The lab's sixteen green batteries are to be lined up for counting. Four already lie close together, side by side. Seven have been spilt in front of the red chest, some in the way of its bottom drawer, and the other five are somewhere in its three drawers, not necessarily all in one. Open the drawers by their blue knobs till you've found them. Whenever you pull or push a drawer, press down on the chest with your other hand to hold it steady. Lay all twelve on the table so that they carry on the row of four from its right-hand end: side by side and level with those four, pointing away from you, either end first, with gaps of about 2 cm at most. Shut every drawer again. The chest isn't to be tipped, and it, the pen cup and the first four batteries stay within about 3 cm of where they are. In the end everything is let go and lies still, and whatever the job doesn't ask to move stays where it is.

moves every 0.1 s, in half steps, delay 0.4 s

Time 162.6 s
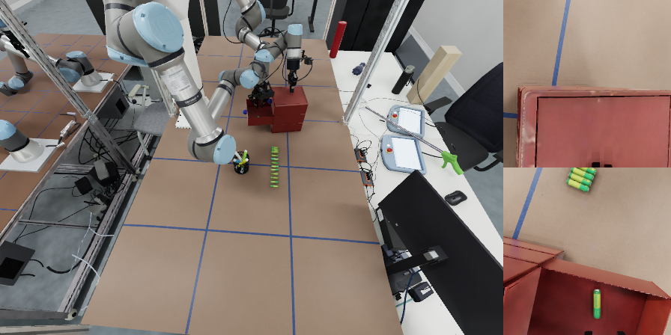C555 R511712504499600509406502467026 L560700523504590457509457410008

R502548500504500494500
R500548500503500492500
R500550502503500492500
R500550502501500492500
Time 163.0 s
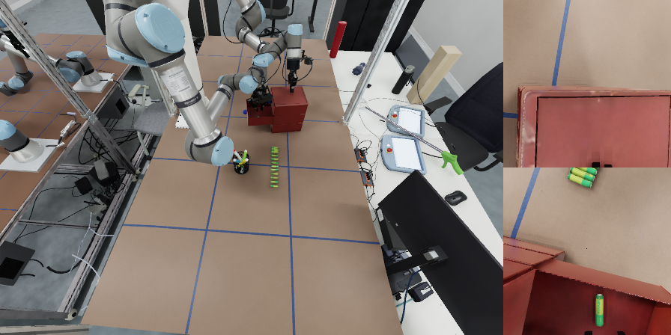C555 R511718504501600510406505467026 L560700523504590457509457410008

R500550502501500492500
R502550502501500492500
R502548500502502494500
R502546502
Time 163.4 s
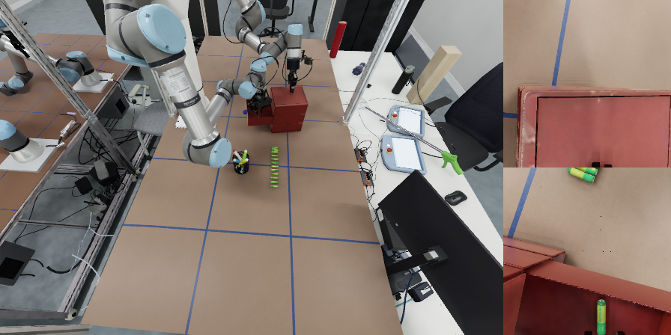C555 R511724505504599511406508467026 L560700523504590457509457410008

R502546502
R502536502
R502528500
R502516498500500498487
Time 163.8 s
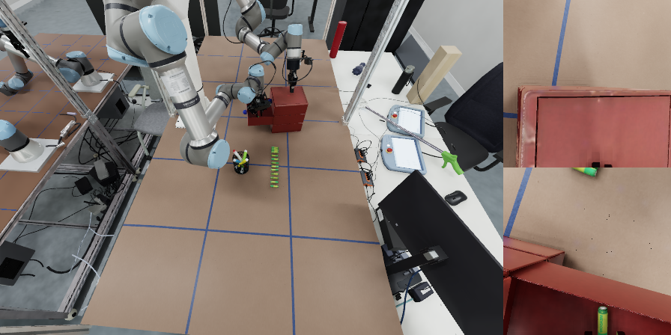C555 R512730505507599512406511467026 L560700523504590457509457410008

R502510498500500498487
R502506498500500500487
R502502498
R502502498500500500485
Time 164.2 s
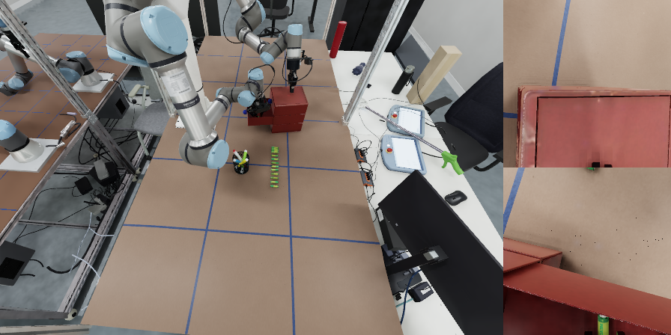C555 R512734506508599512406512467026 L560700523504590457509457410008

R502500498500500500487
R502500498500500500487
R502498498500500500487
R500474496500500500492
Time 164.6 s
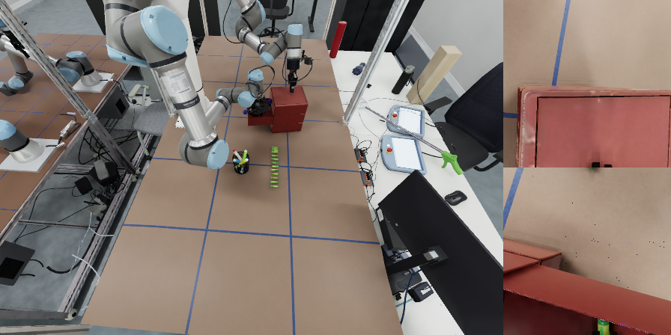C555 R512735505508599512406512467013 L560700523504590457509457410008

R500448494500500500492
R499406492502500498492
R499370490
R499346490502510498492
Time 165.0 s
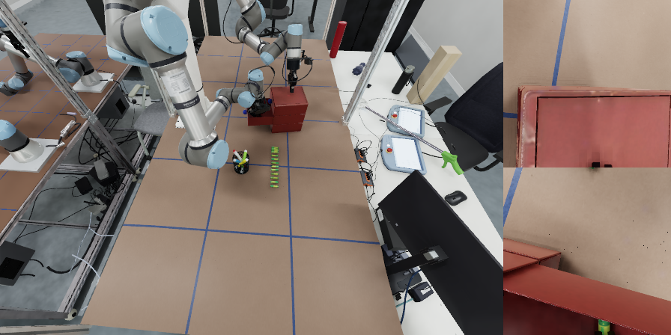C555 R512735505508599512406512467009 L560700523504590457509457410008

R499330492502518500492
R500332494502528502492
R502340494502536502492
R502382496500530502492
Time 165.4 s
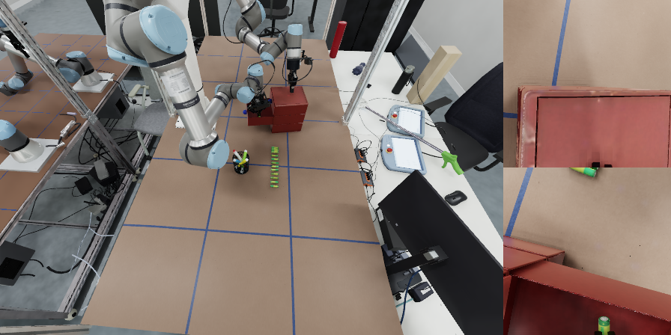C555 R511726505508599512406512467009 L560700523504590457509457410008

R502420496500522500492
R502454496500512500492
R502476498500506500492
R504488498
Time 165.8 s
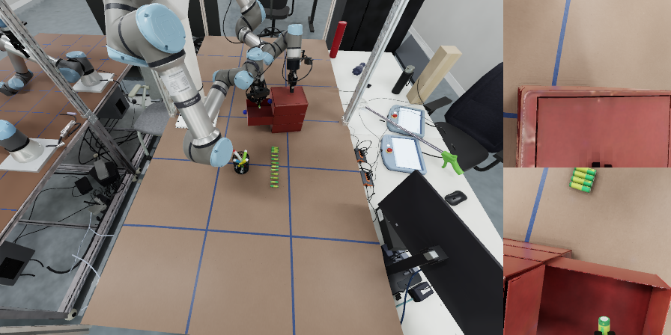C555 R511706504509599512404511476009 L560700523504590457509457410008

R504492498
R504494498
R504496498
R504496498
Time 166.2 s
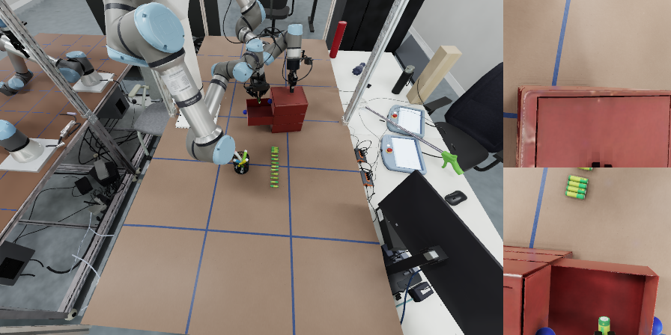C555 R511699504509599511402511483009 L560700523504590457509457410008

R502496498
R502496498
R502496498
R504496498
R504498498
R504498498
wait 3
R506502496500504498492
R513510485500510500492
R524526468500522500492
R538544445500534502492
R553564420500548504492
R565580393500562506492
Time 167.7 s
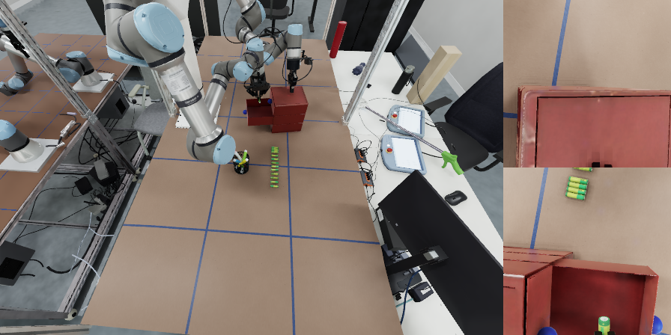C555 R511699504509599511402511484009 L560700523504590457509457410008

R575594367501574508492
R581604340501586508492
R585612314501596508492
R584618288503602508492
